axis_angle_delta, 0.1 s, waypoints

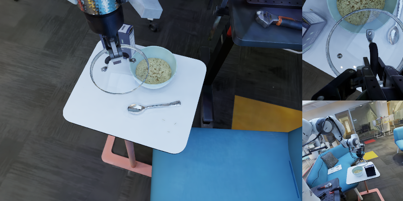R 542 408 167, -1 -3 -100, -39 92 -2, 13. Camera 429 732 573, 3 -45 -89, -100 -7 1

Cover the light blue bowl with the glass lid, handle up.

position: -6.7 -2.7 -0.2; rotation: 0.94 -0.33 0.00 1.6; gripper: 0.0
